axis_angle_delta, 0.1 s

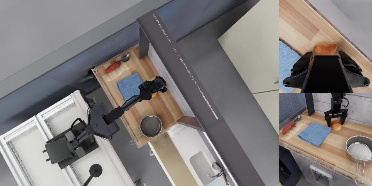R 381 89 14, -3 0 -100, 75 -67 -2, 52. Camera 278 20 956, 3 8 -100, 92 -39 0

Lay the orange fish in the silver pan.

position: 0.2 -0.2 -0.2; gripper: 1.7
